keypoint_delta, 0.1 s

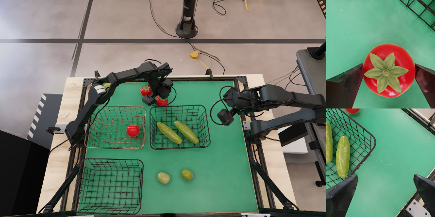R 279 810 383, -30 89 34, 73 -1 68, 79. L -15 991 518, 27 93 -26, -70 0 -71, 68. Camera 1033, -1 90 43, 100 1 0

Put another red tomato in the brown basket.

R500500500496500497503500503 L500500500514500514486500486
